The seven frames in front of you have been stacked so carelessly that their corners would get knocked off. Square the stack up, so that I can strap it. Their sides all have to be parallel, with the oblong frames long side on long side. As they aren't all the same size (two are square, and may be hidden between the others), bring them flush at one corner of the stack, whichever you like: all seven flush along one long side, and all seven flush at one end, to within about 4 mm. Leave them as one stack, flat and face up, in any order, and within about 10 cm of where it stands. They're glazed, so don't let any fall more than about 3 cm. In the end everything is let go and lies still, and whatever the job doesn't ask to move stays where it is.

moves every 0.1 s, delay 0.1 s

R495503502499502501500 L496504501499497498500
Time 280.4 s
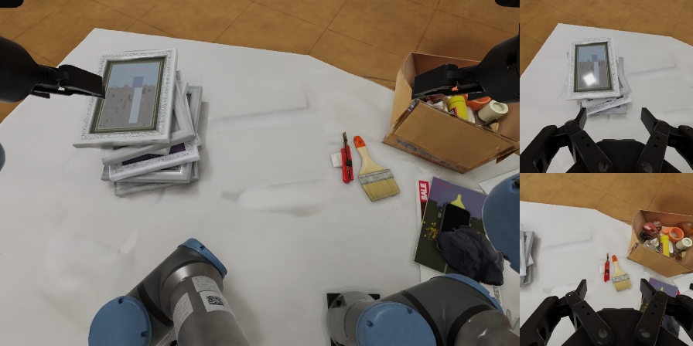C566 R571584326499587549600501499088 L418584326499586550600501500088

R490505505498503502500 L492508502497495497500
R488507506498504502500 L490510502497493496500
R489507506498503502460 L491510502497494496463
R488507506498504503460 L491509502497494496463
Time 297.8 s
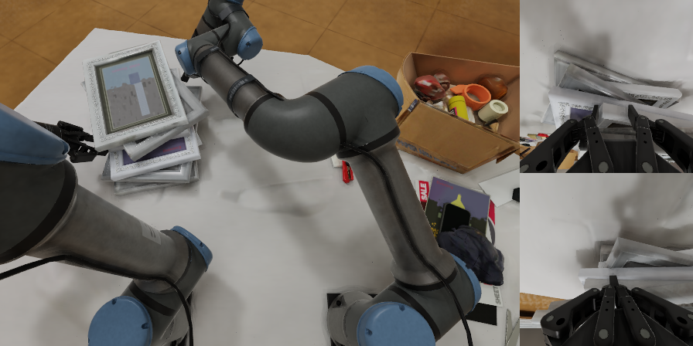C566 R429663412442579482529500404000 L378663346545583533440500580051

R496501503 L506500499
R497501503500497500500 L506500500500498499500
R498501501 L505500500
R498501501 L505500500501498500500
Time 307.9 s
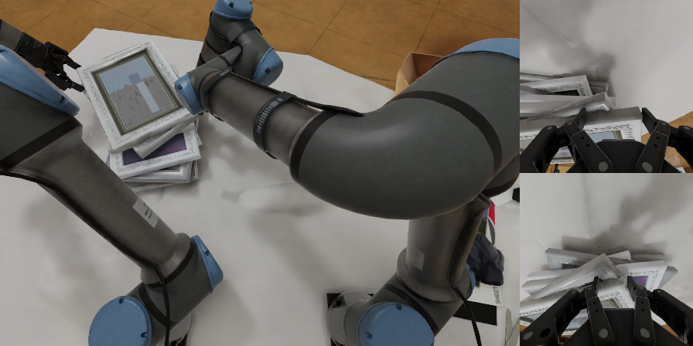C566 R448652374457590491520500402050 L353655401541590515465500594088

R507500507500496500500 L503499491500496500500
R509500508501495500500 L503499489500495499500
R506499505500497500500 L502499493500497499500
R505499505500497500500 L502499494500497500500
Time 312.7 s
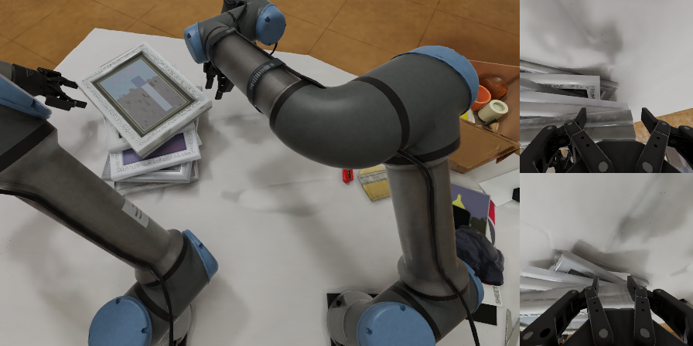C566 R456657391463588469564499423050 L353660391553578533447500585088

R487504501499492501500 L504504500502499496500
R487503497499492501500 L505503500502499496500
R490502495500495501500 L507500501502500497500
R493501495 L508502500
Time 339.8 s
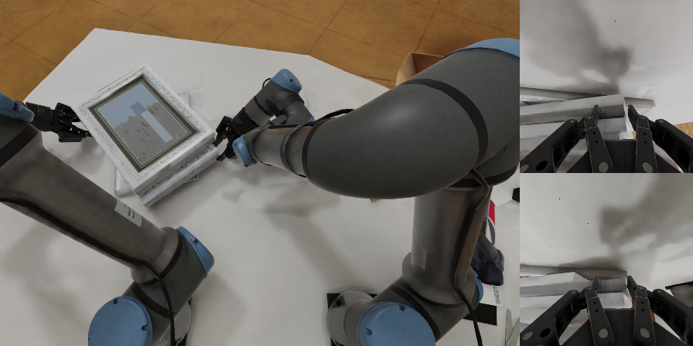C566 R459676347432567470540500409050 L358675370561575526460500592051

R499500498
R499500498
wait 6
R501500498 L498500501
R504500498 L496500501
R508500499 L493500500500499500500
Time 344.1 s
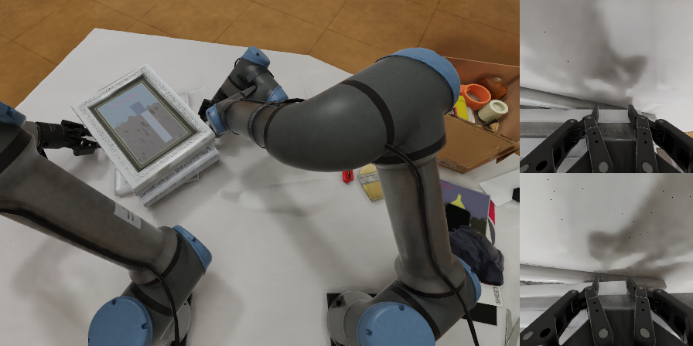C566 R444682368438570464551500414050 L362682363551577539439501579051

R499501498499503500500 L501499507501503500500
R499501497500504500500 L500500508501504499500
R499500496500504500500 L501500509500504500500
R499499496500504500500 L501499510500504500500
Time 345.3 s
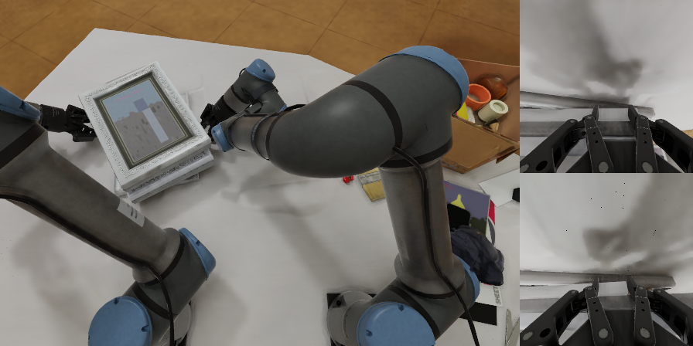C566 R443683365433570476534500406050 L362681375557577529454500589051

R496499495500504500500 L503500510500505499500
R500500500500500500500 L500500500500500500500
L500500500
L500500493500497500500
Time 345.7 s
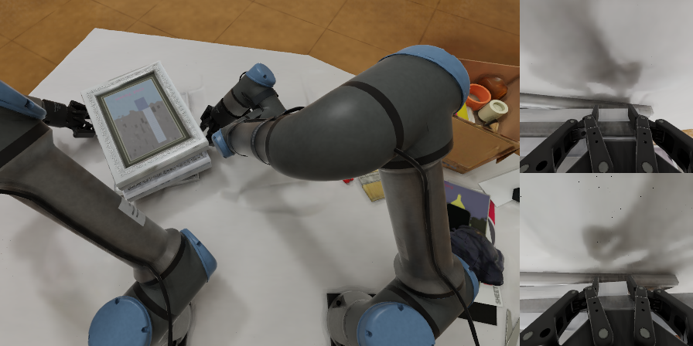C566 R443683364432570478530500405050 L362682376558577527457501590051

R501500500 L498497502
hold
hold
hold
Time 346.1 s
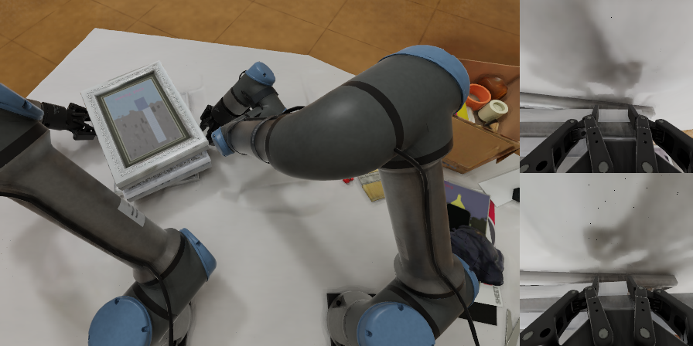C566 R443683364432570478531500405050 L362681376558577528456500590051

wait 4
L499499503
R500499500 L500499506
R499499499 L501500506
R498499499500501500500 L503501504500502500500
R498499499 L501501504
R498499499500502501500 L501501504500503500500
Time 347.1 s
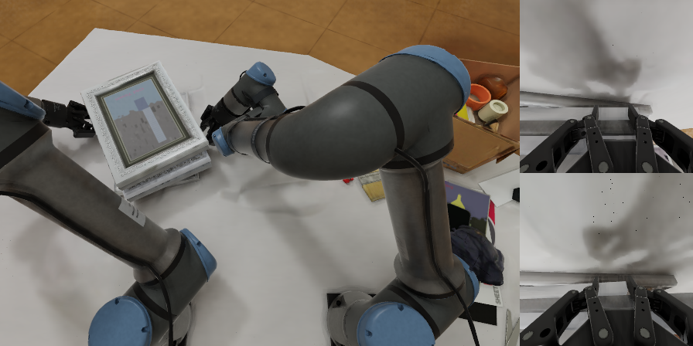C566 R443683364432570478530500405050 L362681377557577528456500590051

R498499498 L502502505
R498500498500503500500 L502502505500503499500
R498500497 L503502506500503499500
R497500497500504500500 L503501507500504499500
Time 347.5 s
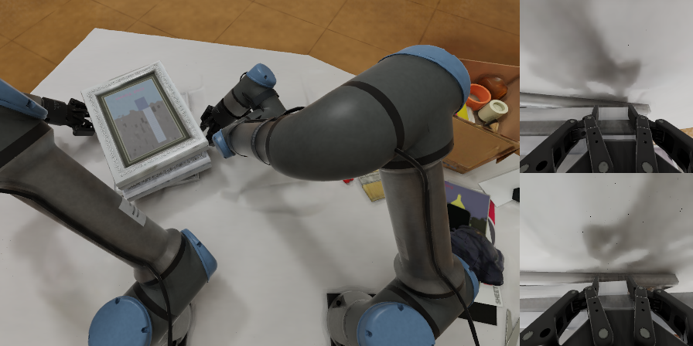C566 R443683364431570480528500404050 L361681379558577527459500591051

R497499497500503501500 L504501508499504500500
R496499496500504501500 L504501508499504500500
R496499496500503500500 L504502508500504500500
R496499496500504500500 L504502507500504499500
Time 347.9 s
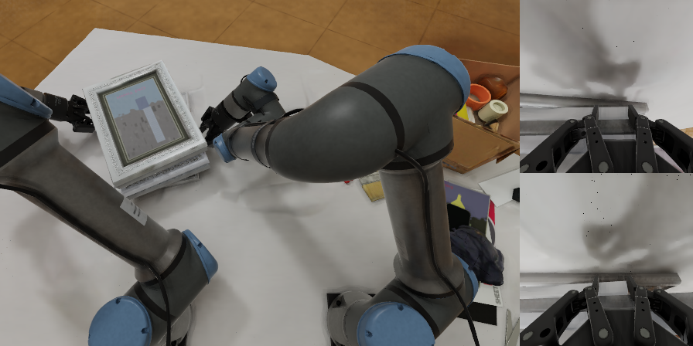C566 R442683363430570483524500403050 L362680382559577524463500593051

R496499496500503500500 L504502508500504499500
R496499496500504501500 L504502508499504499500
R496498497 L504502505
R496498498 L504502504
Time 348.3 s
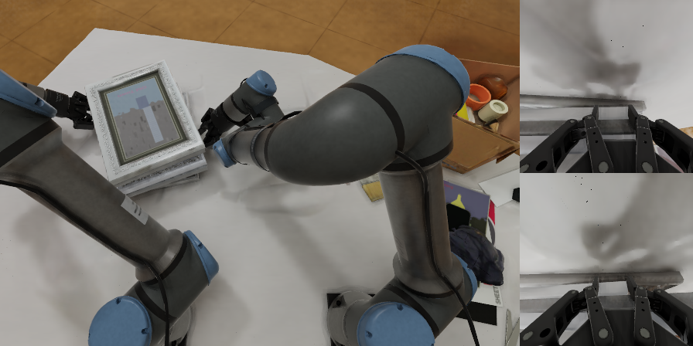C566 R442683362430570486519500402050 L362680385560577521467500594051

R496498498500502500500 L504502504500502500500
R496498498 L504502505
R496498497500502501500 L504502505500503499500
R500500500500500500500 L500500500500500500500
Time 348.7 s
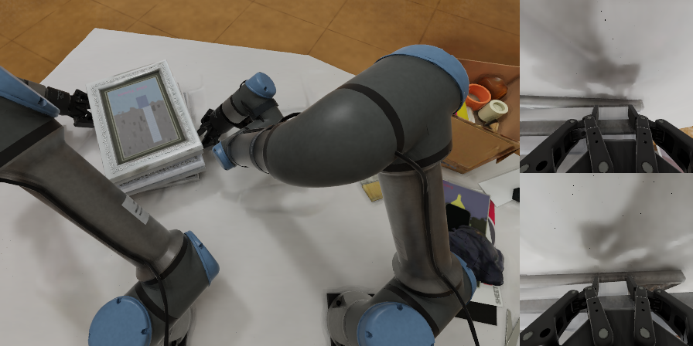C566 R441683362430570487517499401050 L362680386560577520469499595051

R500500500 L500500500
R501501500 L499500498
R504500504
R504500504
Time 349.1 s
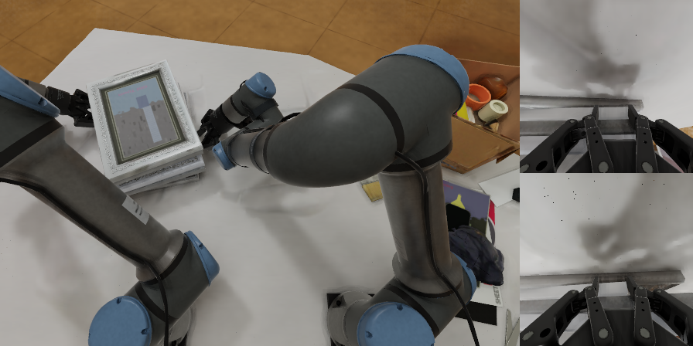C566 R441683362430570487517499401050 L362680386560577520469499595051

R503500503
R501501502
R501501502
R501501502
R499500501501499501500 L502501498
R497499500 L504502497499500499500
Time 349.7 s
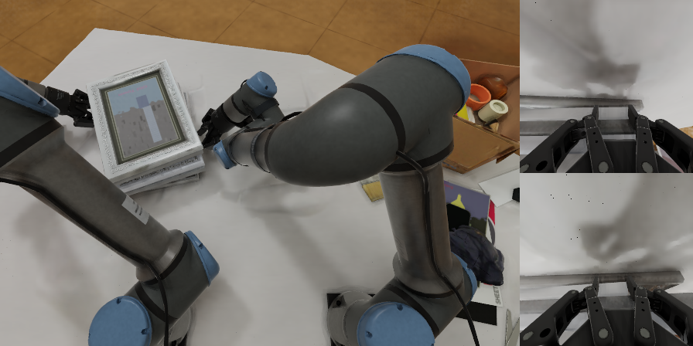C566 R442683362430570487518499402050 L362680386560577520469499595051

R497499500 L504502497
R497499500 L502500500
R497499500 L502500502
R497499500500501501500 L503500503500501499500
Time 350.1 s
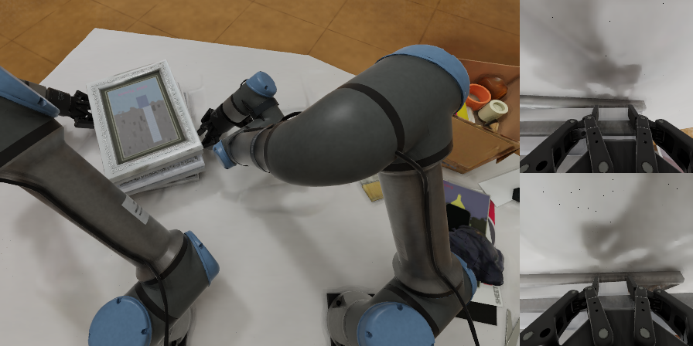C566 R441683362430570487519500402050 L362681385561577520469500595051

R498500500500502501500 L503501504500502499500
R498500500 L504501505
R498500499500502500500 L504501505500502500500
R497500499 L504501505500502500500
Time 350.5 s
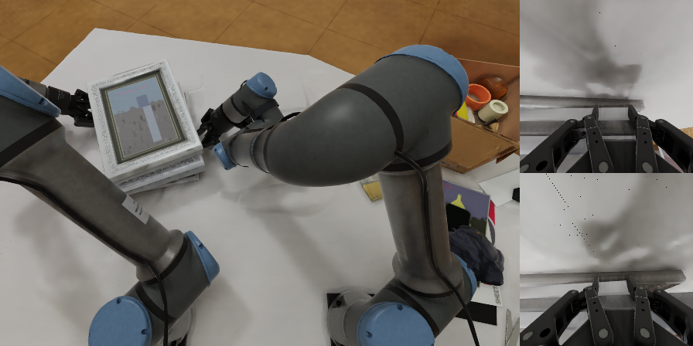C566 R441683362429570488517500401050 L362681386561577519470500595051

R497500498500502500500 L504501505
R497499498 L505501504500502499500
R497499498500502501500 L505501504
R497499498 L505501504500502499500
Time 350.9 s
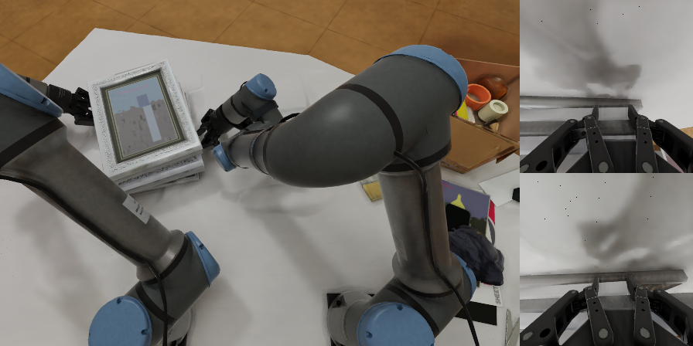C566 R441683362429570489515500401050 L362681388562577518472500596051

R497499498 L505501503
R497499498 L504501503
R497499498501501500500 L505501503500502500500
R497499498 L505501503
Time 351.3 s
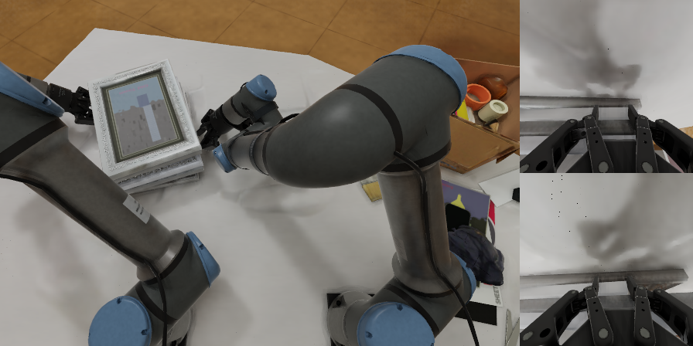C566 R441683362429570490514500401050 L363681389562577517473500596051

R497499498500502501500 L505501503
R497499498 L505501503499502499500
R497499498 L505501504
R497499498500501500500 L504501503
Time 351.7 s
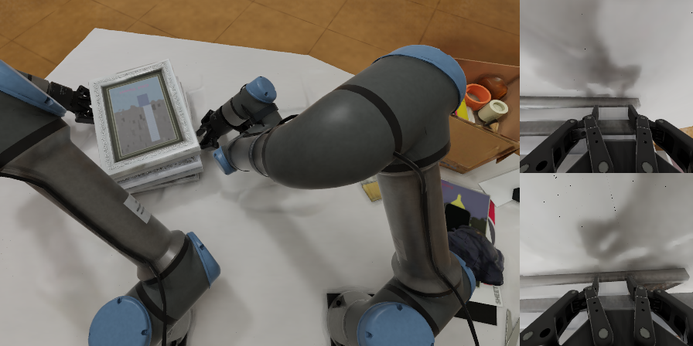C566 R441683362429570491512500401050 L363681389562577516475500597051

R497499499 L504501502
R498500499 L504501501
R498499499 L504501501
R498499499 L504501501
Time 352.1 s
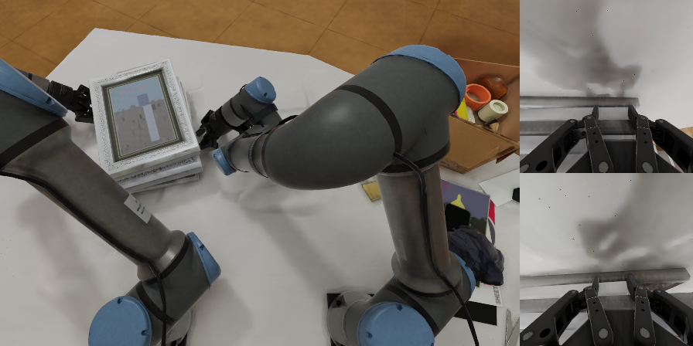C566 R440683362429570492511500401050 L363681390562577515476500597051

R498499499 L504501501
R498499499 L504501501
R498499499 L504501501
R498499499 L504501501
R500499498 L502501500
R502499496 L499501500
R507499493 L499500499
R511499492 L498499498
R512499492 L499498497
R511498492501501501500 L499498497500499501500
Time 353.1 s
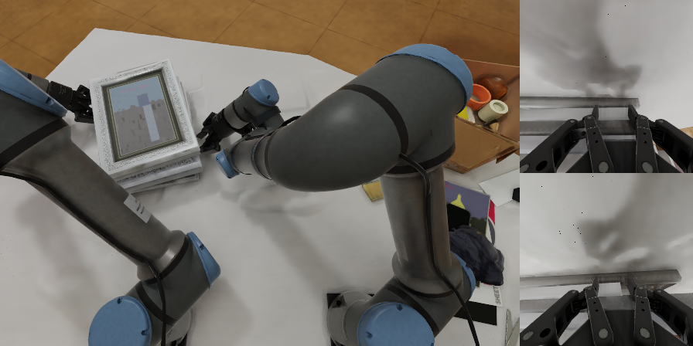C566 R443683359429570492511500401050 L362681390563576515476501597051

R511497490 L499497497
R512497489500502501500 L498497497
R512498490 L498497497
R511498491 L498498498
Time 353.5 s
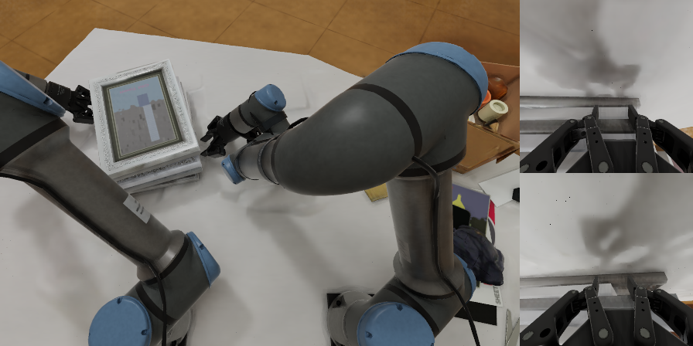C566 R447682355428569493510500401050 L362680389562577516475500597051

R509497490 L499497498500499500500
R509496488500501500500 L498497498
R508496487 L498497497500498501500
R508496486500502500500 L498497497
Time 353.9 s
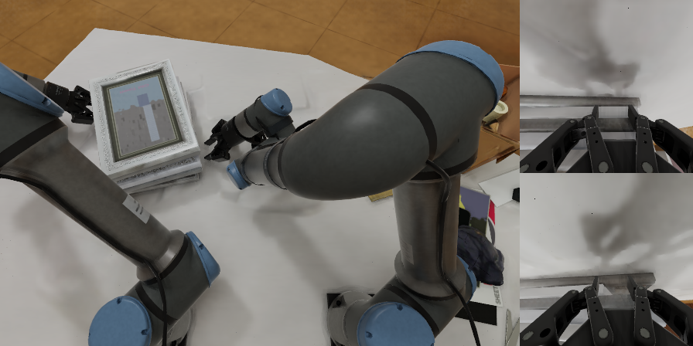C566 R451682351428570493509500400050 L361679388562577516474501597051

R508497486 L499497497
R507497489 L499497498
R505496489 L499498498
R503495487 L499497498
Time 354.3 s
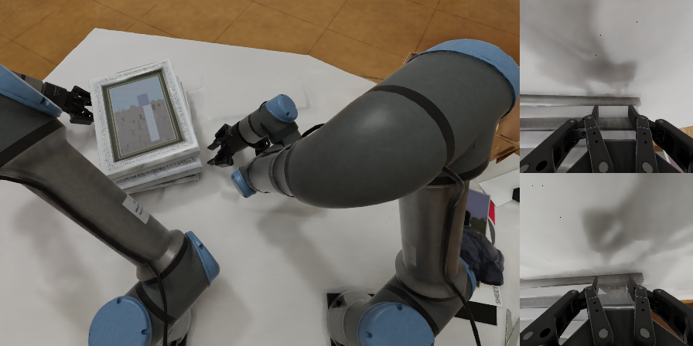C566 R454681347429570494508500400050 L361678387561578517473500596051

R503495484501501500500 L499497498500499501500
R504495485 L500497498
R503496487500502500500 L500498498
R501496488 L500498498
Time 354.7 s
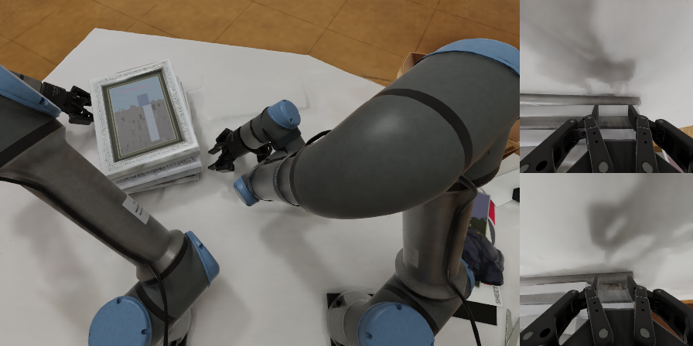C566 R455679341429570495507500400050 L360678386560578517473500596051

R498496488 L501497498
R498495488 L501497498500499500500
R498496491 L501498499
R496496494 L502498500
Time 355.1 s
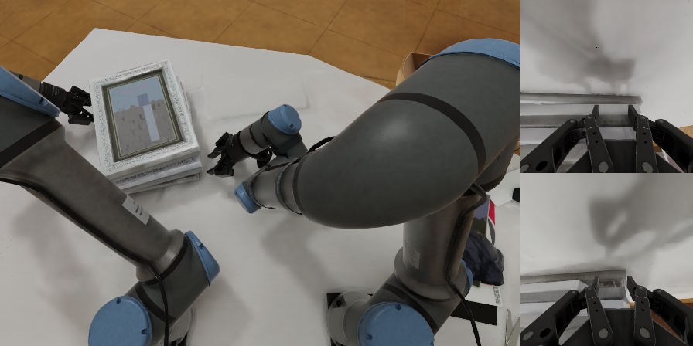C566 R455678337429570495507500400050 L360677386560578517472500596051

R493496495500501501500 L504498500
R493497496 L504498500500499501500
R493498498 L504499501
R494499501 L503499501
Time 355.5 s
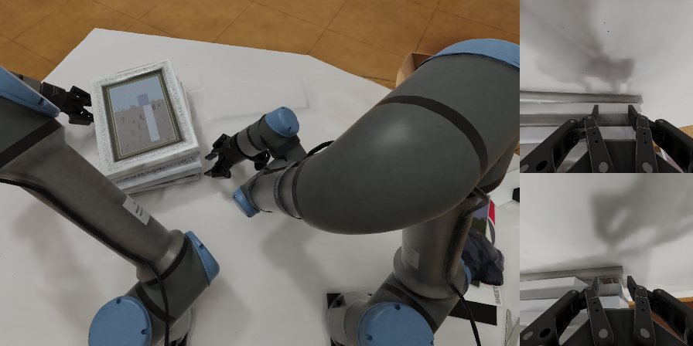C566 R453677335428570496506500400050 L361677385560578518471500596051

R493499502 L504499501
R494500502 L503499501
R494501502 L504499501
R495501502 L504499502
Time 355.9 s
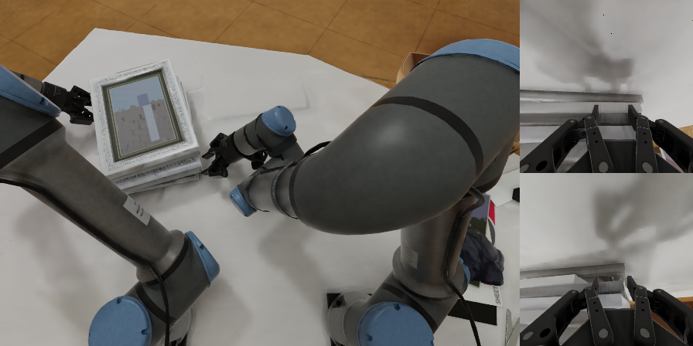C566 R451676336428569496506500400050 L362677386559579518471500596051

R497501501 L504499501
R497500501 L504498502
R497500501 L503498501
R496500501500502500500 L504498502
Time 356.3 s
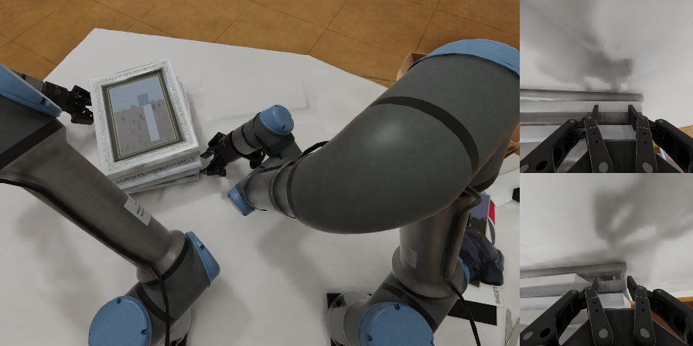C566 R449676337428569496506500400050 L363677386559579518471500596051

R496501500 L503499502
R496500500 L503499503
R498500500 L502499502
R498500500 L502499502
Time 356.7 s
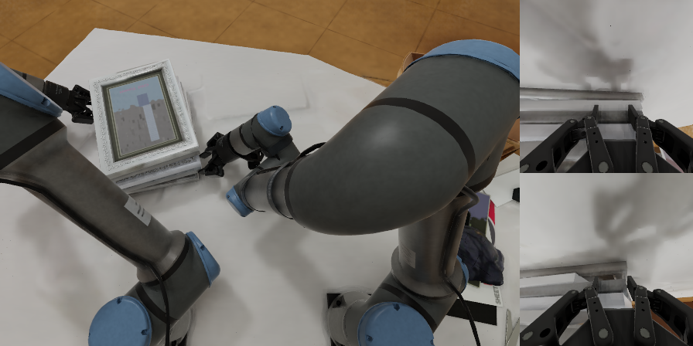C566 R448676337428570497505500400050 L363676386559579518471500596051

R497500499500502500500 L502499502500501500500
R496500499 L502499503
R497500498 L502500502
R498499498 L502501502500502500500
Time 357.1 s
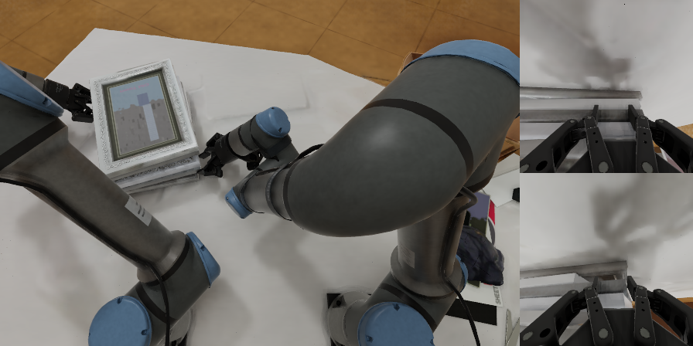C566 R448676337429570498503500400050 L363676387559579518471500596051

R497499498500501501500 L501501502
R497499497 L501501502
R497499498 L501501501
R497499498500501500500 L501501501499501500500
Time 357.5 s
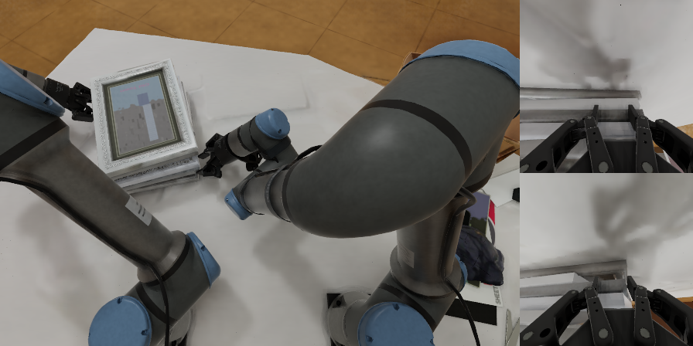C566 R447676336428570499502500400050 L364676388559579517473500596051

R497499498 L501501502
R497499497500502500500 L501501502500502500500
R498499498 L501501501
R498499498
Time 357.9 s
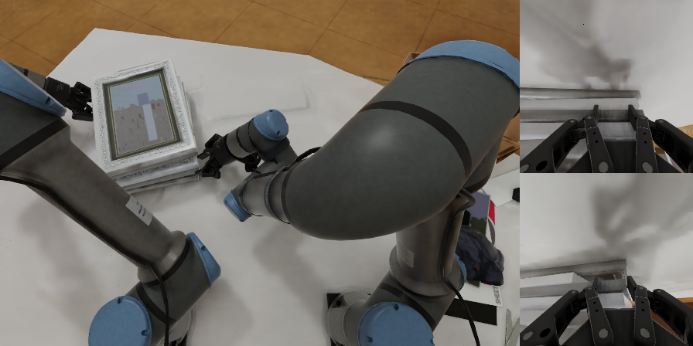C566 R446676336429570500501500400050 L364676388559579516474500597051

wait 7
R501499498 L499500500
R503499497 L496500499
R507500498 L494500499
R510501500500499501500 L493501498500500499500
